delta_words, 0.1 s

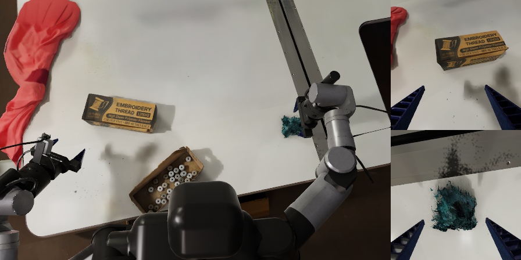R 437 1170 391, 1 100 0, 8 0 -100, 103. L -431 999 248, 27 60 75, 94 1 -35, 103. Camera 1221, 1 96 29, 100 -1 0

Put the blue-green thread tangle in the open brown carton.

R left 1 down 15 near 1 tipaway 0 open 1
